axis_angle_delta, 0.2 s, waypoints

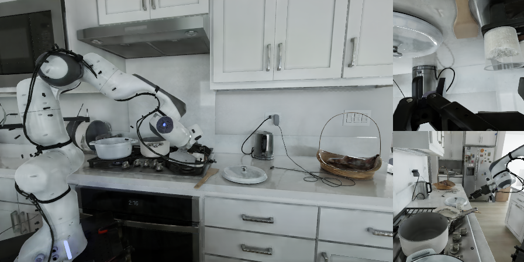R 606 -13 142, 74 42 -53, -47 88 5, 86. Camera 79 -820 398, 52 84 -14, 85 -53 -1

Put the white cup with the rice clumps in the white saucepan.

position: -3.9 3.8 -0.6; rotation: -0.38 -0.79 0.48 4.2; gripper: 8.6
